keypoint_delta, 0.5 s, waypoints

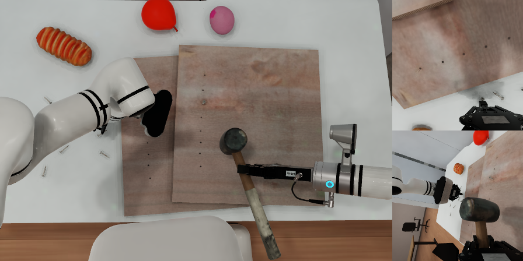R 127 760 90, -89 44 13, 46 87 18, 24. L -203 862 225, -36 93 11, -28 1 -96, 1. Camera 881, 3 98 22, 100 -3 0

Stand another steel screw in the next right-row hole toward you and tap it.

R500500500511521505489479496 L554446492508503504493498496
